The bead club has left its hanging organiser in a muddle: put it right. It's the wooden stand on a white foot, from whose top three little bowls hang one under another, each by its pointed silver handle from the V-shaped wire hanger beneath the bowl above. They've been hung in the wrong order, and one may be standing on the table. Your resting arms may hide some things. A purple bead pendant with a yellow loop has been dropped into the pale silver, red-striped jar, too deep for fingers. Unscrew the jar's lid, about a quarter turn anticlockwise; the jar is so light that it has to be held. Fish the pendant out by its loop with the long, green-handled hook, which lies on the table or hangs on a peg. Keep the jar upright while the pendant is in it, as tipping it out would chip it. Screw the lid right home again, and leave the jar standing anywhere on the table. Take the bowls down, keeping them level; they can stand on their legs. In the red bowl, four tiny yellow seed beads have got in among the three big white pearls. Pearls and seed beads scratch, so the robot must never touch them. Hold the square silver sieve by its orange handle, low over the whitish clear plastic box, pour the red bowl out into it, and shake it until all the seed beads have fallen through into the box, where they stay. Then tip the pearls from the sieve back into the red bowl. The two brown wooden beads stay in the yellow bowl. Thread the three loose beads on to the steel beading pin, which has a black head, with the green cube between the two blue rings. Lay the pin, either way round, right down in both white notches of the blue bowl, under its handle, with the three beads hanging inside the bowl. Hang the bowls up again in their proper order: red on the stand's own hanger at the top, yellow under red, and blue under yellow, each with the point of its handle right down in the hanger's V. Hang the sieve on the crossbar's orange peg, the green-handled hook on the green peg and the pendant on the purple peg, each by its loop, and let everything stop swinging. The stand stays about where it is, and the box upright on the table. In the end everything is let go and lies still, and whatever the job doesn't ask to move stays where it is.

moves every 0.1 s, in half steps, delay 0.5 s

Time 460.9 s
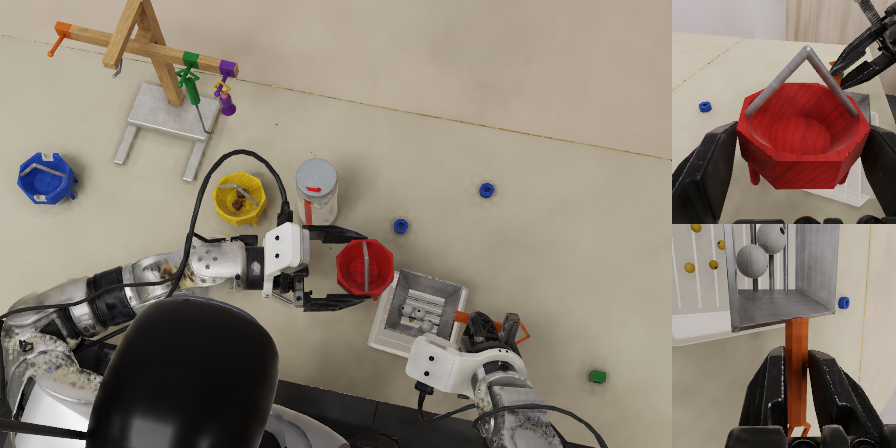C570 R542728305495567574516427566012e550673233 L510720315599514504504502400064e421714297

R539436550522490480490 L533504492498468499490
R521434530532494470490 L566510484498436499490
R497446505536496463490 L588512473500418498490
R480456492535496457490 L583518478503412503490
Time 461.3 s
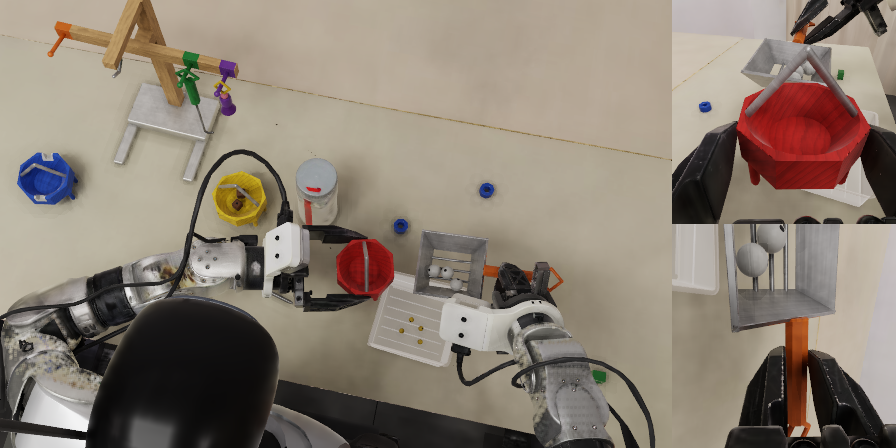C570 R551717317491564577501423564012e551670239 L510720315599514504504502400064e422715296

R480468494523498468490 L548516486503442505490
R491472504514498480490 L516520496504472509490
R496484507504498491490 L497512503506492507490
R503488505 L503506495
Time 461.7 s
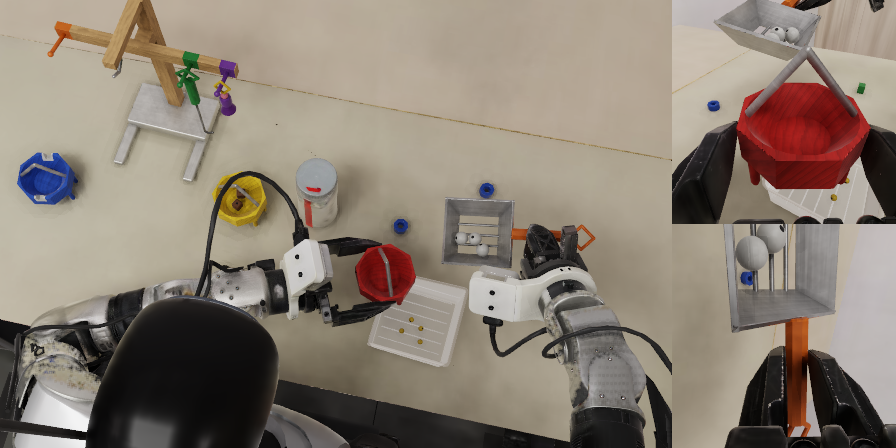C570 R555709322495554584488416553012e551669241 L520720312594512532533497406064e430721292

R503490505 L504502493
R503490505 L504502491
R501492506 L503500493
R501492504
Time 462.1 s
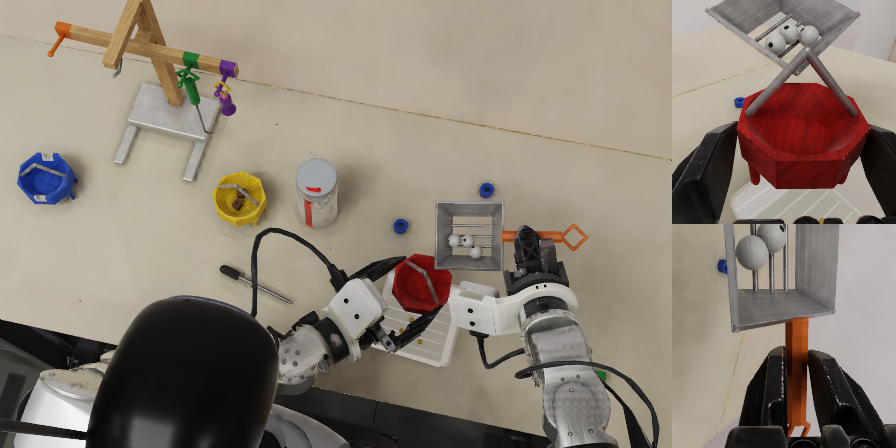C570 R552706321500547588477414545012e551674236 L525722311582514555556499417064e443726286

R500494502
hold
hold
hold
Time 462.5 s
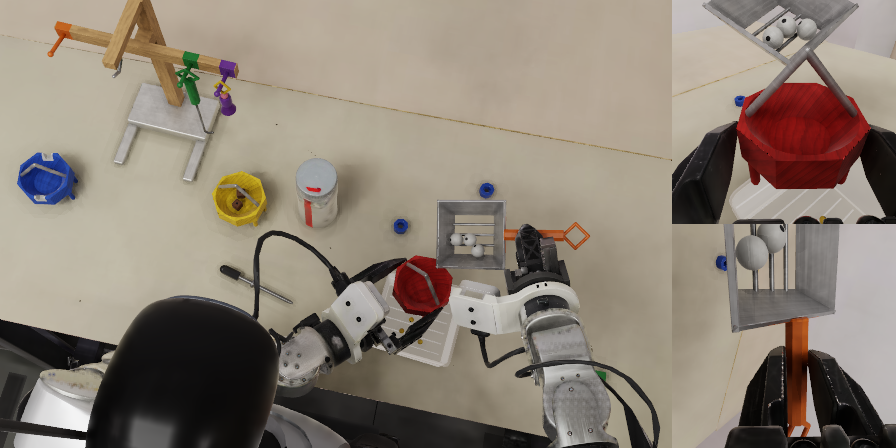C570 R552705321500546589476414545012e551674236 L526722311582514555556500417064e443726285

hold
R499496494504502493490
R499492488509506486490
R496488482513506476490
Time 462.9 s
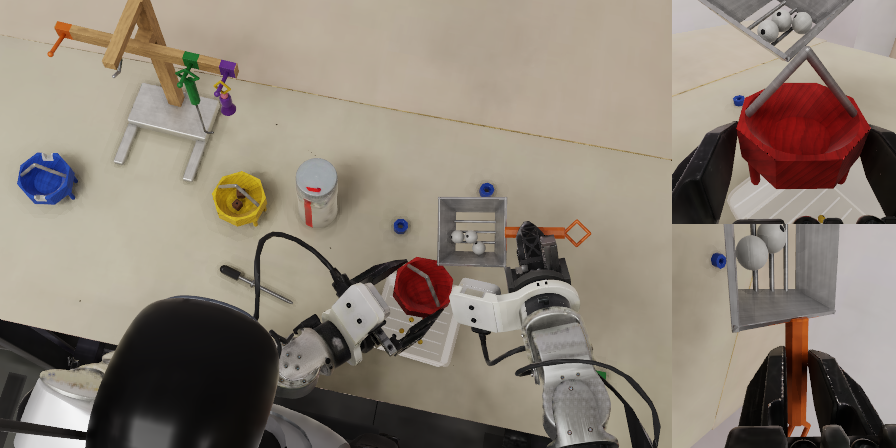C570 R553705322501545589476414544012e551674235 L526722311582514555556501417064e443726285

R490484482516506472490
R484480483521502468490
R480478484525500465490
R480482486523500468490
R478486485522500470490
R480488484521500475490
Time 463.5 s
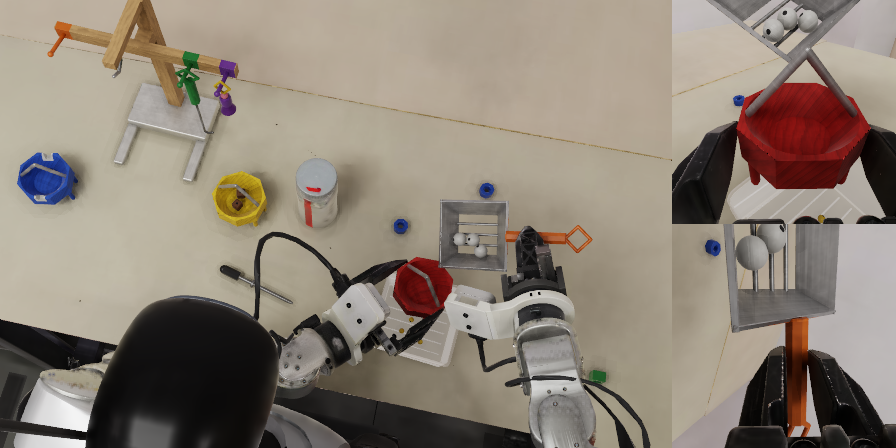C570 R552703319508539592468414539012e550676232 L526722311582514555556500417064e443726285

R480490484519500477490
R480492484517498477490
R480492484517498477490
R477492483517498477490
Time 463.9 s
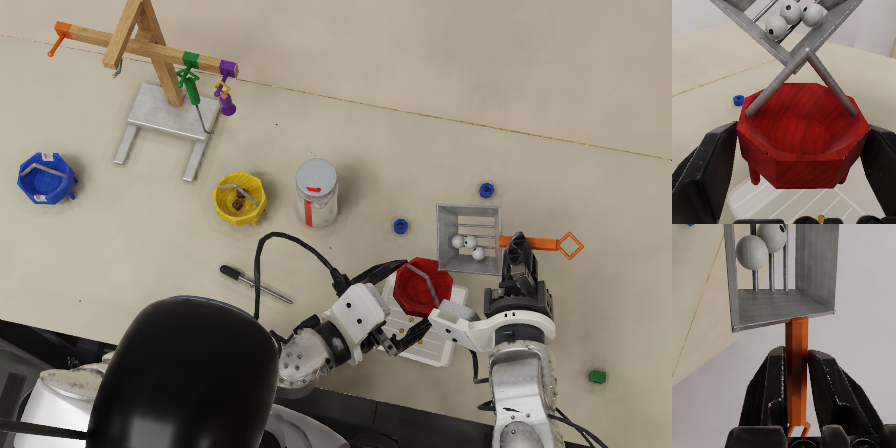C570 R549699317515521596451417526012e549678229 L526722311582514555556500417064e443726285

R475492483518498479490e499524494
R475492483518498479490e496532491
R477496481516500480490
R475500481513498478490
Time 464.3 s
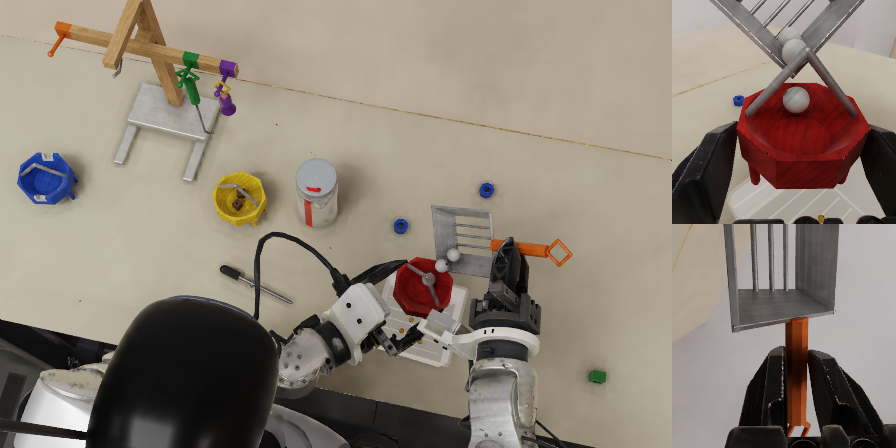C570 R546697314517508598439422517012e549680228 L526722311582514555556500417064e443726285

R477498481513500478490
R483500488507498486490
R488502493503498493490
R491504496
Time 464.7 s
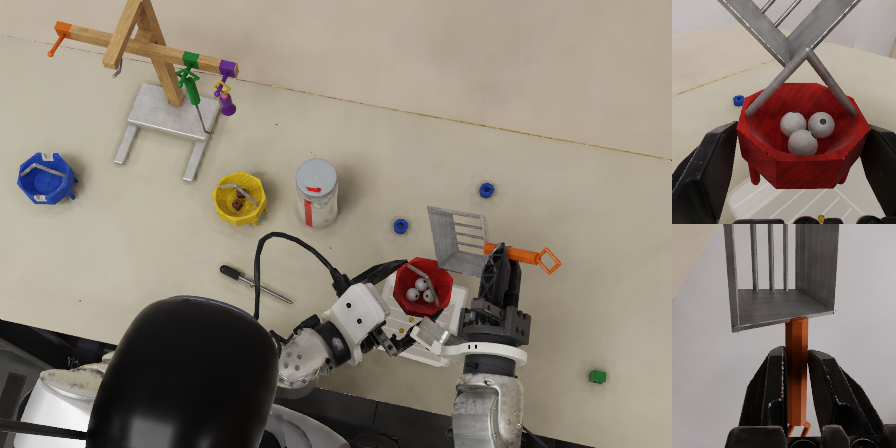C570 R543694312517496598431428509012e548683228 L526722311582514555556500417064e443726285

R493504496
R495504497
R495504497
R493504497
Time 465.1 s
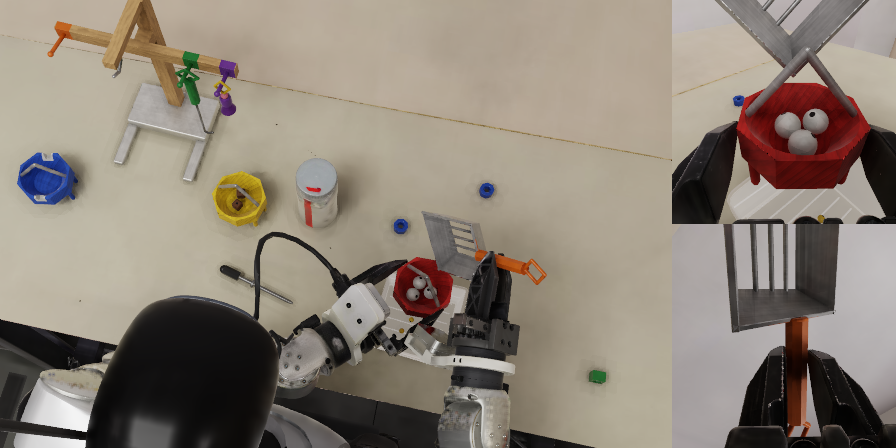C570 R541693311517488598424435505012e547687226 L526722311582514555556500417064e443726285

R494502499
hold
hold
hold
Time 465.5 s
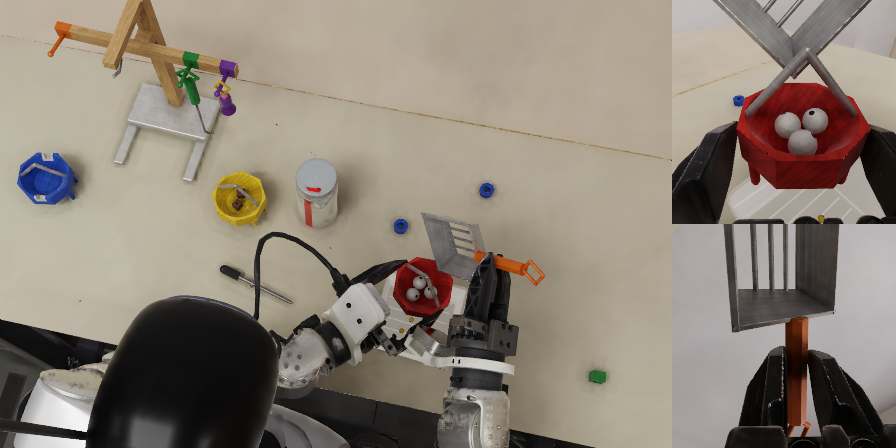C570 R541694310517488598424435505012e547687226 L526722311582514555556500417064e443726285

R518498514491500513490
R533498527481500523490
R550496537475502533490
R557492540476504537490
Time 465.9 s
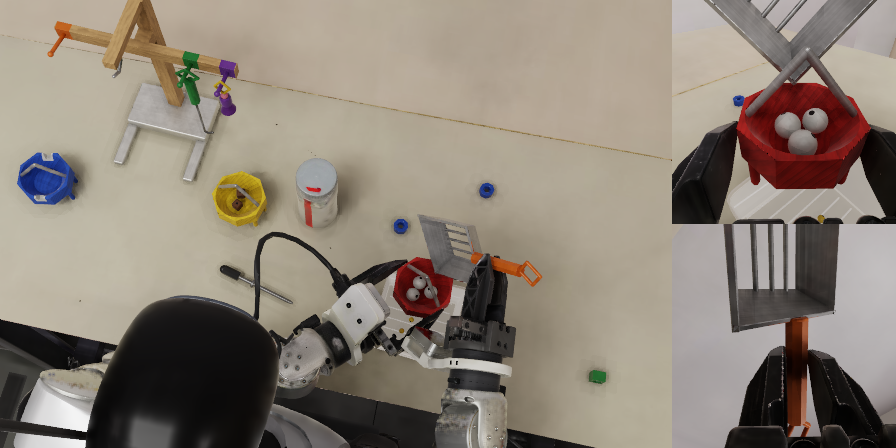C570 R540694310516489598424435505012e548685227 L526722311582514555556500417064e443726285

R563488547478502536490 L458490520500490500490
R565490550478502536490 L413480539500482500490
R570494553476502537490 L383470553500474500490
R575496554476504537490 L379462553500472498490
R555494534484504526490 L381460553499472496490
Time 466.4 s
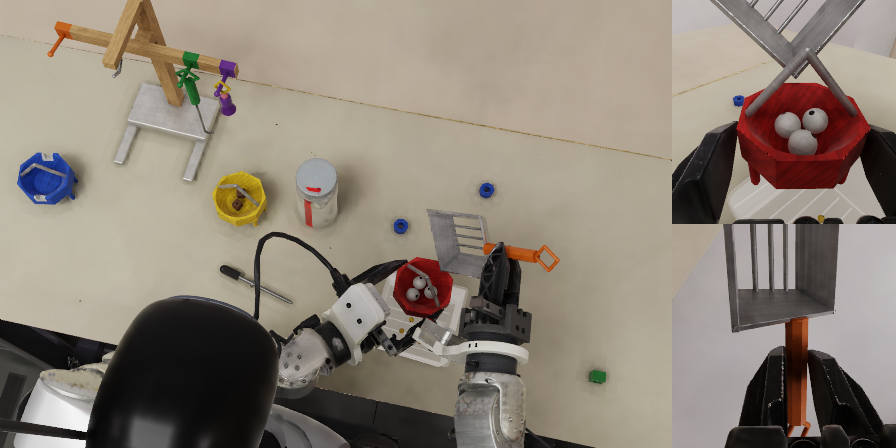C570 R546695315517505598434426515012e549678230 L526722311582514555556500417064e441726285

R534490514495506515490 L378462556500472498490
R515488503502504510490 L378462556500472498490
R509486504505504505490 L378462558502472500490
R509486504505502503490 L378462558501472498490
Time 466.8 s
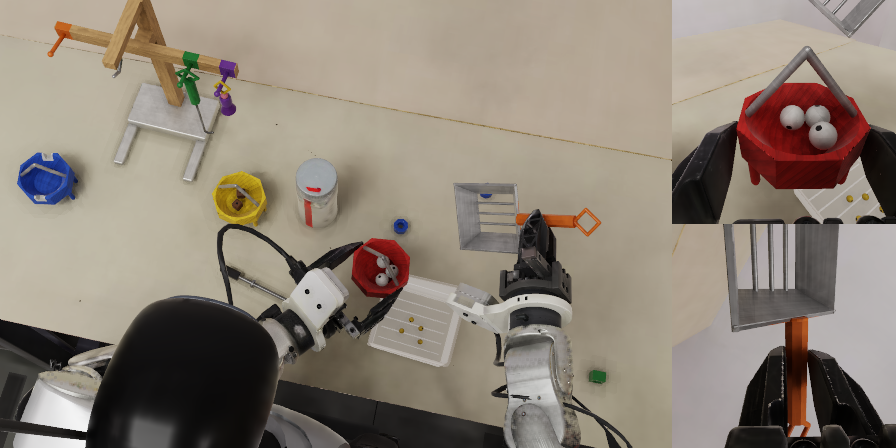C570 R556695324513524596449419527012e550674234 L509719318574514566566502425064e431725284

R507484504 L376458558503472497490
R507488503 L376456558503470497490
R502492501 L377454560503470497490
R500496500 L375454563503470497490
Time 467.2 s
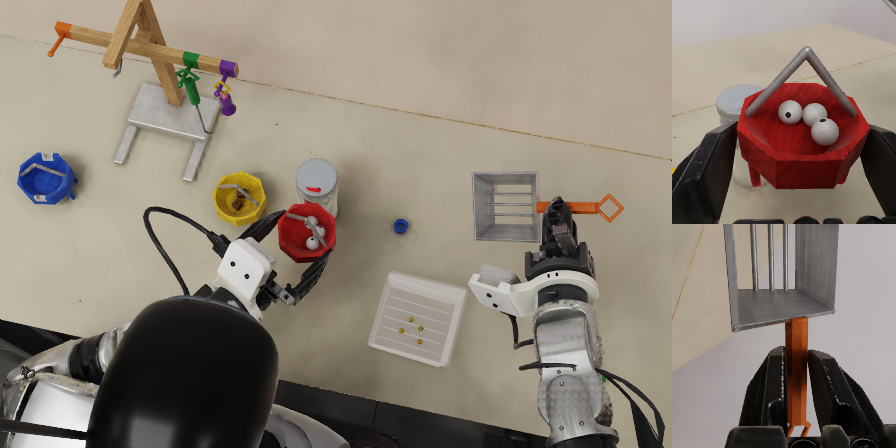C570 R560696325513529595455417531012e551672237 L485714328560516579579502439064e415719280

L371454564503470497490
L370456566503470497490
L370452566506468499490
L405460576506476499490
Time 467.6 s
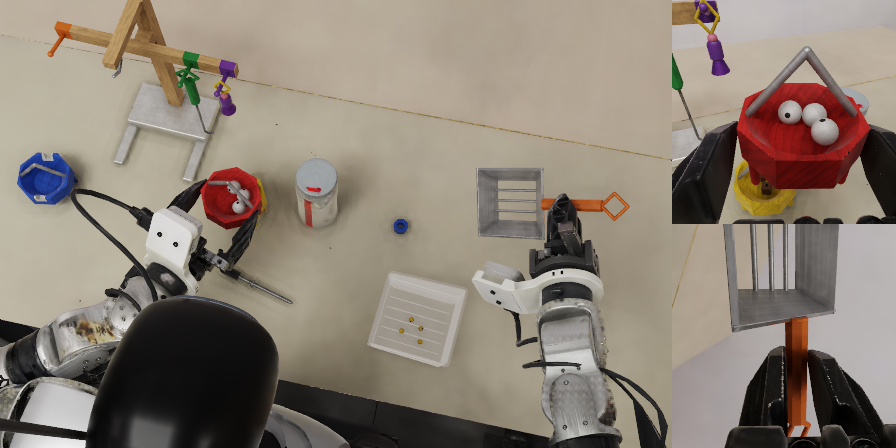C570 R561694326513527595455416530012e551672237 L466709336548516586587502451064e405712276

L439470582506482501490
L469484559502490501490
L478504528497492503490
L484504510
